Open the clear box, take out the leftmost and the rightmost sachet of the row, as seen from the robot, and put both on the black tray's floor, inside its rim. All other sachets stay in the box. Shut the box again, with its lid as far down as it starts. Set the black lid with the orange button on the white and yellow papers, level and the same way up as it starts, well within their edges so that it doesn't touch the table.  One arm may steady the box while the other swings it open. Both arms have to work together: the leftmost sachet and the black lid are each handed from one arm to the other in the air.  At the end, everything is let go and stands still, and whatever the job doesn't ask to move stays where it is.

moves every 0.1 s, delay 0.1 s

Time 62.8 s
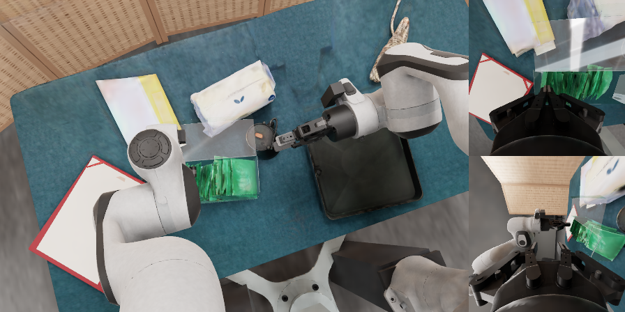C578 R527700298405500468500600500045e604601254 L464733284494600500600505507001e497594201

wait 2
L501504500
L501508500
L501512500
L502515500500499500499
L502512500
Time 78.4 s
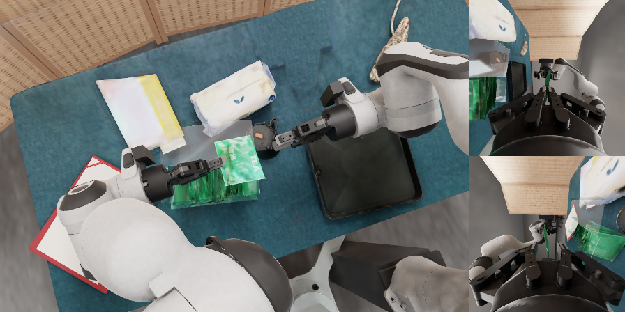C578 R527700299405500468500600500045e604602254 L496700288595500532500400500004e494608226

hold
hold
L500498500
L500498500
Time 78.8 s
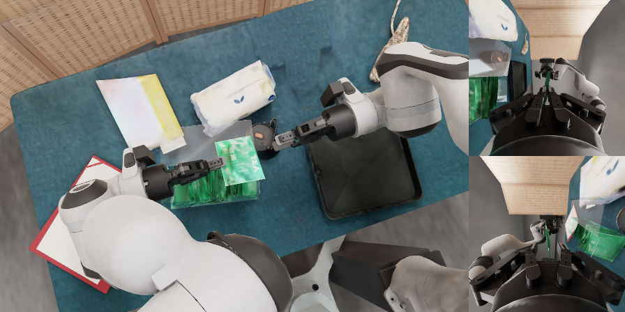C578 R527700299405500468500600500045e604602254 L496701288595500532500400500004e494609228

R490500496 L500498500
R480501493 L500498499
R470501489 L500498499
R462503486 L500498499
R459505485 L500498499
R459506486 L500498499
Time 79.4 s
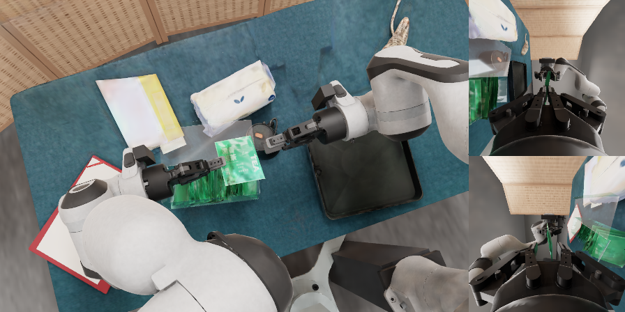C578 R520699296405497468498600499045e602602253 L496701288595500532500400500004e494609228

R471506491 L500498499
R481505496501501497500 L501498499
R490505501501501497460
R495504503501501497460
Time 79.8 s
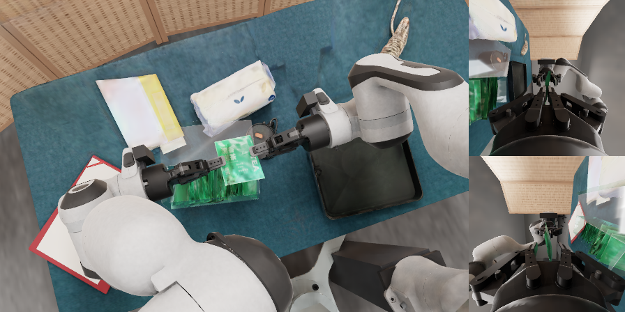C578 R513700293406497467498600499043e600602252 L496700288595499532500400499004e494609227

R495504503501501498460
R495504503501501498469
R495503502501501498478
R496502500501500498488
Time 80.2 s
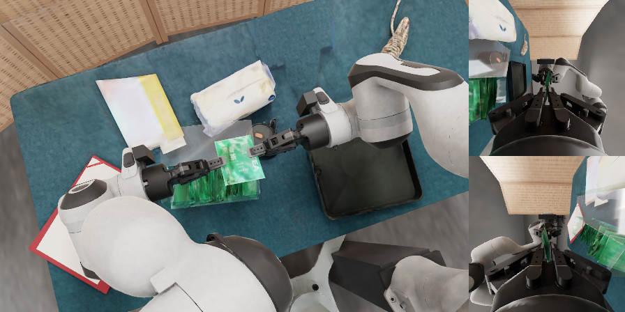C578 R512700293405498468499600499010e600602252 L496700288595499532499400499004e494608227

R496502500500500499492
R497502500500500499492
R498502500500500499492 L502500500
R498501500 L502500500
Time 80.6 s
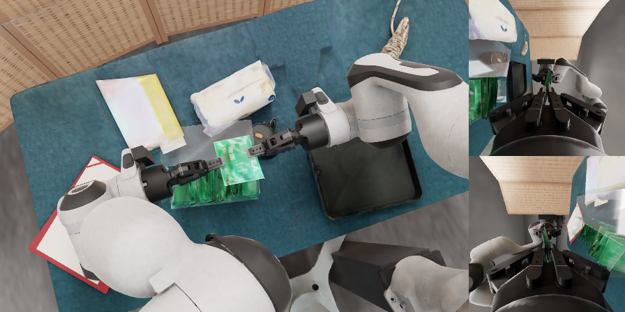C578 R512701293405499468499600500008e599602252 L495700288595500533500400500004e494608227

R498501500 L502500500
R498501500 L502500500
L503500500
L503499500
L503499500
L503499500
L503499500
L503499500499500500515
L503499500499500500515
L502499500499500500514
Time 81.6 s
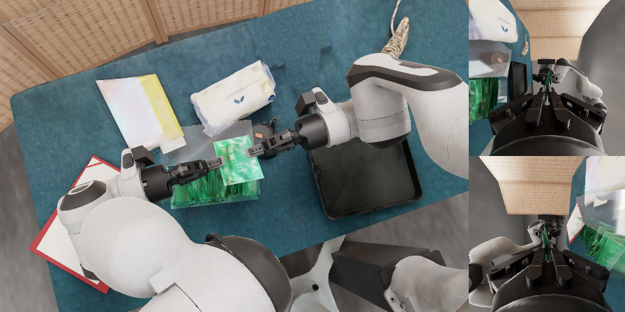C578 R511701293405500468500600500008e599602252 L496700288595500532500400500009e494608227

L499500500499500500505
R502498499 L494501501
R503498500 L493502501
R503498500 L493502501
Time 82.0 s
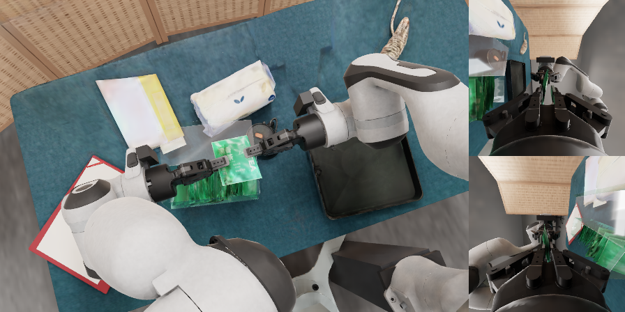C578 R511701293405501468500600501008e599602252 L498700288595499531499400500019e495608226

R503498500 L493502501
R503498500 L495501500
R503498500 L497501501
R503498500
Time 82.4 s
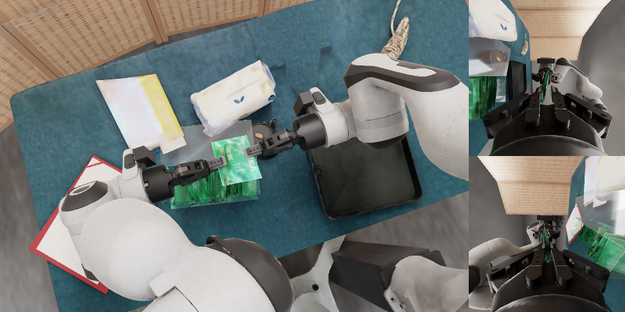C578 R511701293405501468500600500008e599602252 L496700288595500533499400501019e494608226

R503498500
R503498500
R502499499 L485502495500501503500
R502500499 L470504489499501505500
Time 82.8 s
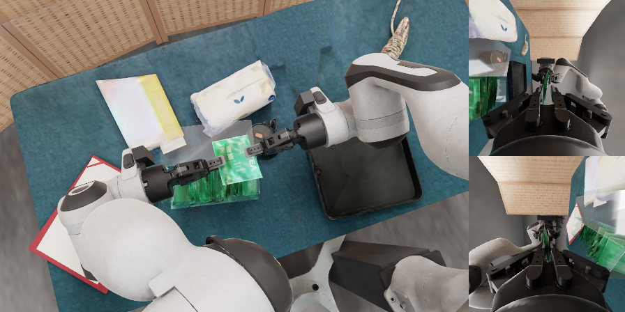C578 R511701294405500468500600500008e599602252 L496700288595500532500400500019e494608226

R523507505502501493492 L474509489497502514500
R544514511504502486492 L485514493496503523500
R564520516506504480492 L504517498495504530500
R574519518507505477492 L520514502494505532500
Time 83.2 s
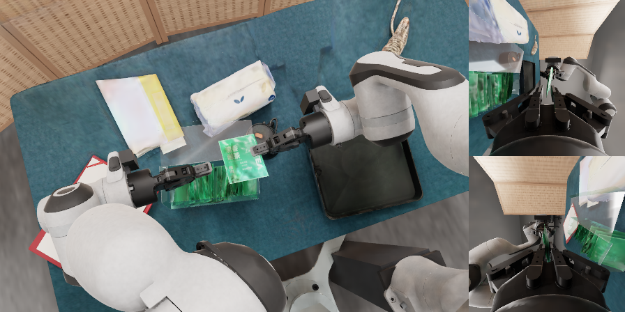C578 R514703295405503468503600500008e600602252 L488703285594512531511401504019e493607225

R576516517508506476492 L529511503494505533500
R574514515508505476492 L532509499494504532500
R572515513509505476492 L531509496495504531500
R571516513509505476492 L531509494495503530500
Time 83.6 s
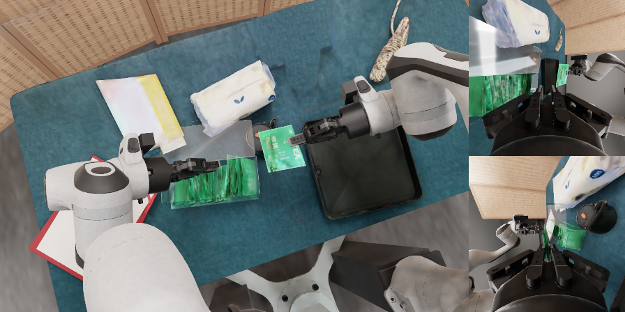C578 R539712303408529474529596505008e609598248 L492711288582554521553416510019e497597207

R570520513508504478492 L530510493496503530500
R569523514507504480492 L531512493495504530500
R566530514506503485492 L531513494495504530500
R563537515505502489492 L530516494494505531500
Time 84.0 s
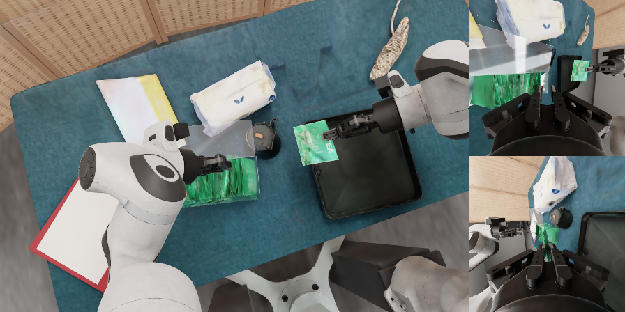C578 R560718307415548480547588509008e615596244 L498715288559580513579440512019e493593191

R556546513504500493492 L527520494494505532500
R551555513504499495492 L525523494493505532500
R536562511503497496492 L521527493493504529500
R522565510503496497492 L517531493493503527500
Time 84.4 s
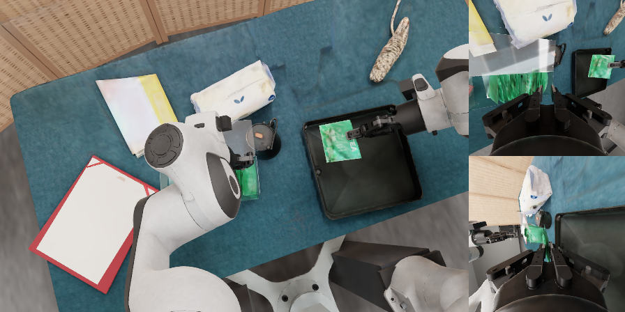C578 R575727310417553484553584508008e616597249 L504718289533594507594466510019e495592187

R509556509503496499492 L509541493495502519500
R500545510503497500492 L503550493496501513500
R496529510503497500492 L497543493496500507500
R495515511504498500492 L495533492496500504500
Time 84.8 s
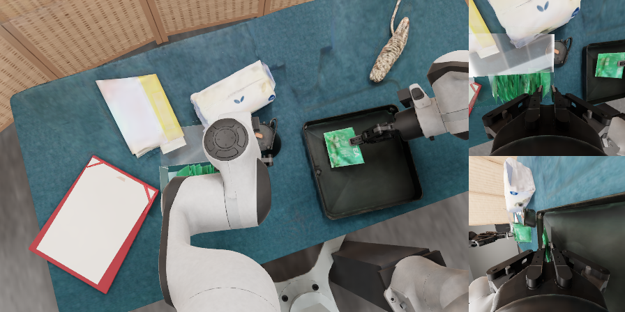C578 R582744309419555482555583508008e611605263 L510726289511599504599488507019e501592193

R495505511505499501522 L497520493497499502500
R496500511505499501522 L500511495
R497499509505499501520 L501508495
R497500508505499501511 L502508495
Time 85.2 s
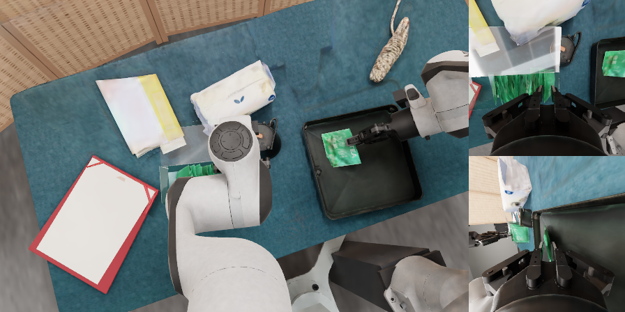C578 R581747310419556481555583508023e610608266 L508730288508600502599492508019e503593197

R497500507504500501500 L502508495
R498501504 L501507495
R500502502 L501505496
R501503501 L500502498
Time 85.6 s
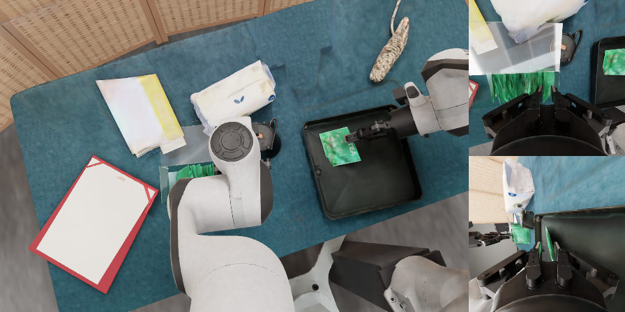C578 R580746312418555483554583511030e610608266 L509732287508600501599491509019e504593198

R501503500
R501503500
R501502500
hold
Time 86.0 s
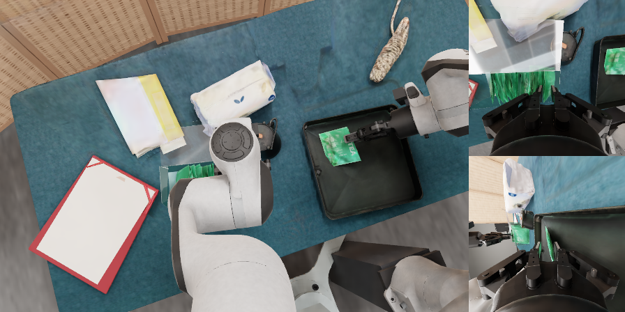C578 R581747312418555483554583512030e610608266 L509732287508600500599492509019e504594198

hold
hold
R509493502
R519486504
R526469505
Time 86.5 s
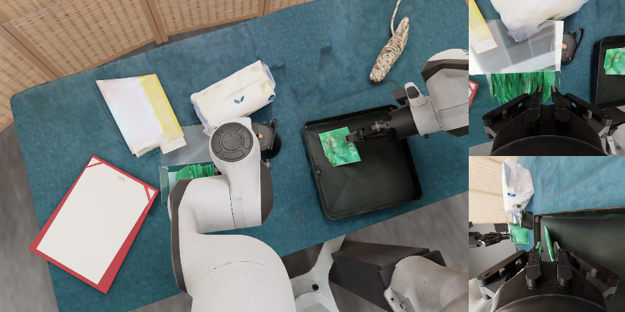C578 R581747312419556483554583512030e611608266 L509732287508600501599492509019e504594198

R531452505
R530433503
R527419501
R517434497497499501500
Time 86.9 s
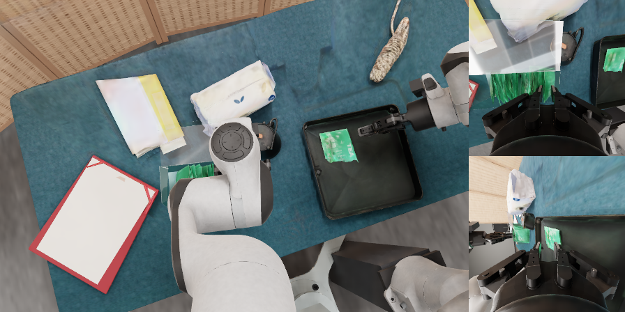C578 R590739316419557484556582513030e615604262 L509732287508600501599492508019e504594198

R509453493497500501500
R503475488496499501500
R500489483495499501500
R500495482495498500500
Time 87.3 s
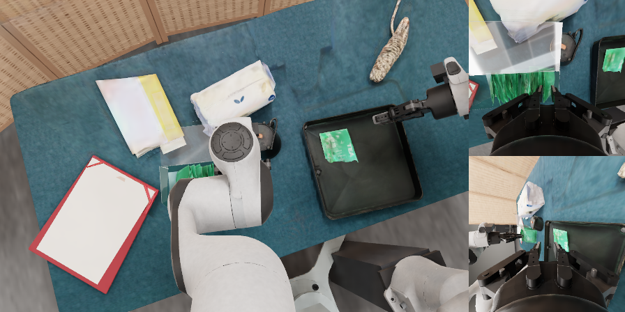C578 R593726319419557486555582514030e620599253 L509732287509600501599491508019e504593198

R501496484495498500500
R501494489496499500500
R501493494
R500493498
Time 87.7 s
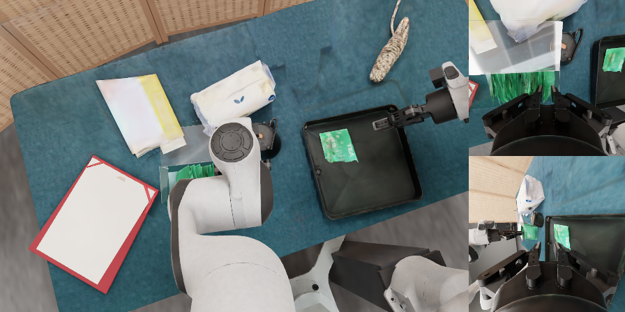C578 R593726315419556482555583512030e620599252 L509732287509600501599491508019e504593198

R500495499
R499498500
hold
R499502500
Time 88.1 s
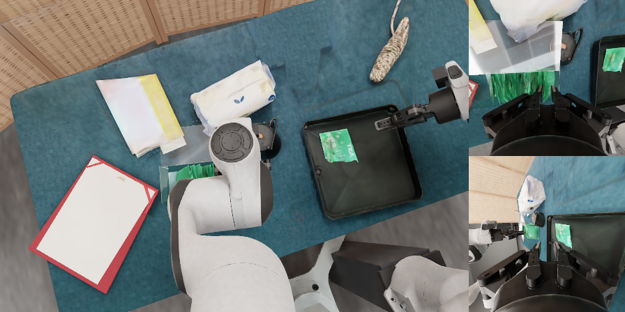C578 R593724315419556483555583511030e621598251 L509732287509600501599491508019e504593198

R499503500
R500503501
R501503501
R501502502
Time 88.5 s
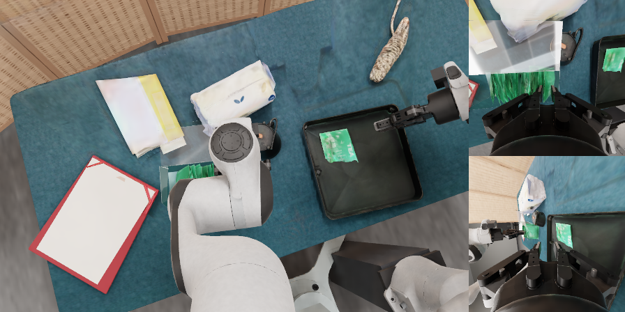C578 R593724314419556482554583511030e621598250 L509732287509600501599491508019e504593198

R501502502
R501502502
R501502502
R500502502
R500502502
R500502502
R500502502
R500502502
R500502502
R500501502
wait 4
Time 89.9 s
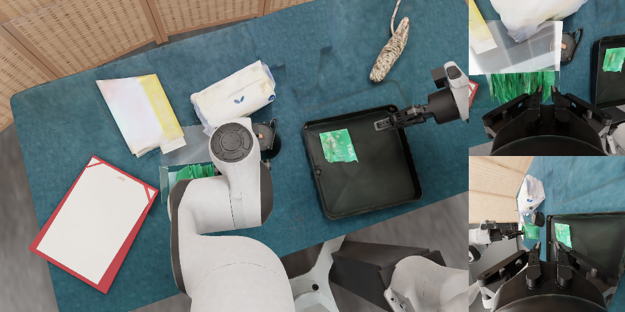C578 R593724314419556482555583511030e621598251 L509732287509600501599491508019e504593198

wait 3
L500505500
L501510500500498500500
L501513500
L500515502
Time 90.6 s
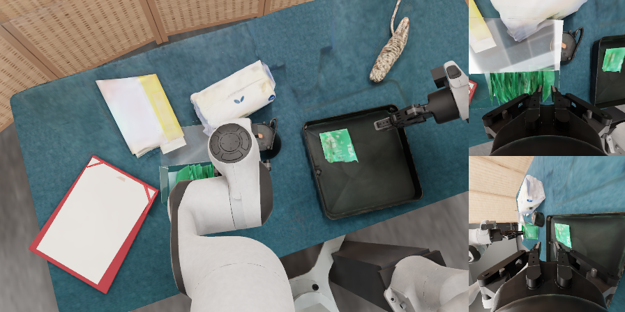C578 R593724315419556482555583511030e620598251 L509732286510600501599490510019e504594198

L498516504
L497516505
L497515505
L497515505
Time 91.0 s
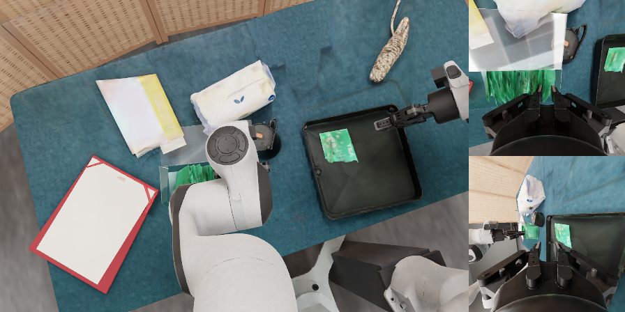C578 R593724315419556482555583511030e620598251 L509735285511599500599490511019e505594200

L498512505
L499510505
L499509505
L499508505
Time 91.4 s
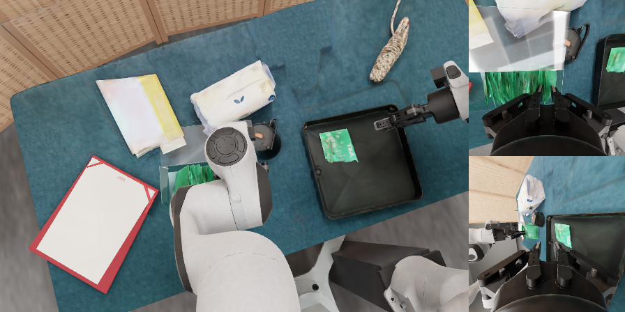C578 R593724315419556482555583511030e620598251 L508736286511599500599490511019e506594201

L499508505
L500508504
L500507503
L500505502
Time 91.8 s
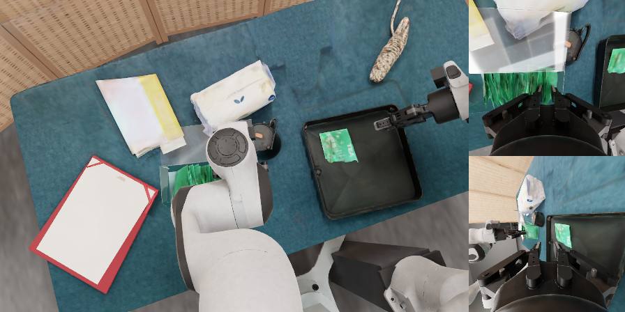C578 R593724315419556482555583511030e620598251 L508737286509600501599490510019e506595202

L501504501
L501504501
L501504501
L500504501499499501508
L499504501499499501508
L499505501499499500514
